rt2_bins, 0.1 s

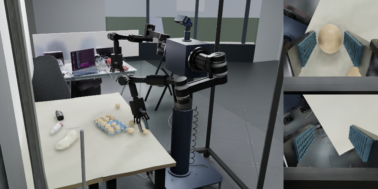R 378 -497 204, 0 -1 -100, 87 -50 0, 56. L 382 177 37, -15 34 -93, 91 42 0, 46. Camera 941 1678 867, -32 -88 -34, -94 34 0

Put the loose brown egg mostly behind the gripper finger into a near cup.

0 128 128 128 128 128 128 79 128 128 128 128 128 128 135
